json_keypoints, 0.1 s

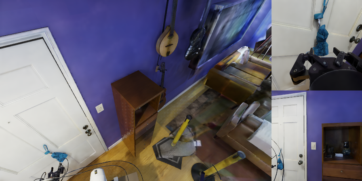R 374 480 -614, 100 6 -8, 7 -98 19, 86. Camera -163 -228 856, 66 -20 -72, -29 -96 0
{"arm": {"points": [254.2, 473.3, -604.2, 370.0, 532.0, -623.8, 377.4, 427.9, -603.6]}}

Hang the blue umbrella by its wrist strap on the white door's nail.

{"arm": {"points": [234.3, 469.7, -599.3, 351.8, 525.4, -616.7, 356.2, 421.5, -596.5]}}
